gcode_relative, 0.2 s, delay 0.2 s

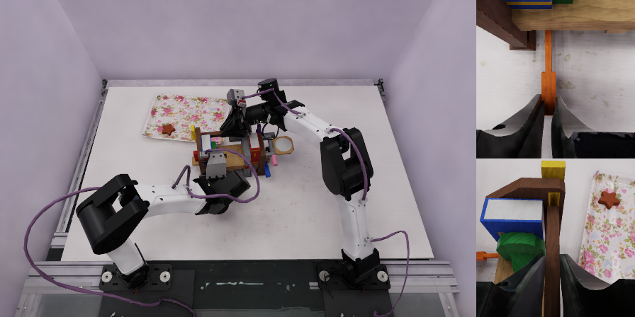R 411 66 151, -11 96 -26, 99 12 2, 13. L 260 92 39, 74 12 -67, 14 -99 -3, 14. Camera -189 24 952, 53 -1 -85, 0 -100 0

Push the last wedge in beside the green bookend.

T1 G91 G1 X0.0 Y0.0 Z0.0 A0.0 B0.0 C0.0 S0.0
T2 G91 G1 X0.2 Y-0.4 Z0.2 A-0.1 B0.1 C-0.2 S0.0
